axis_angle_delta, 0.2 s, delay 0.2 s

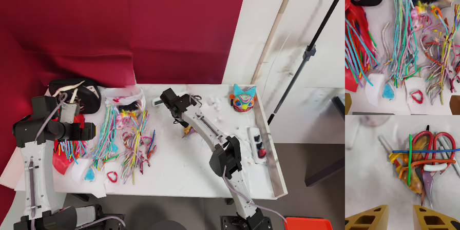R 445 -57 148, 43 -18 -89, -67 -72 -18, 22. L 276 354 310, 49 -1 -87, 1 -100 2, 94. Camera -107 -26 981, 56 3 -83, 2 -100 -2

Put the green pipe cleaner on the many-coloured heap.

right position: 0.8 1.2 -0.4; rotation: -0.05 -0.49 -0.87 3.2; gripper: 2.2
